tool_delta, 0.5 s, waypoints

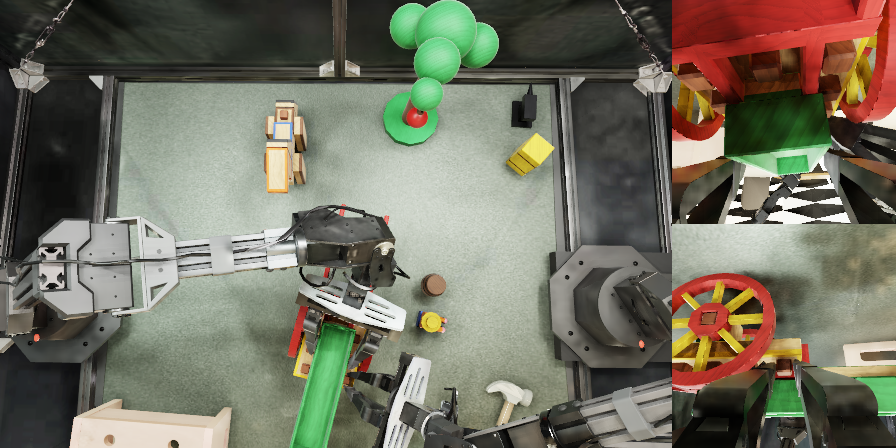R 21 759 -135, -67 71 24, -32 2 -95, 13. L -9 726 -90, -24 67 -71, 94 -2 -34, 53. Camera 861, 0 99 15, 100 0 0

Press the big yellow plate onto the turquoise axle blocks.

R499497502501500501487 L504501495499502501505
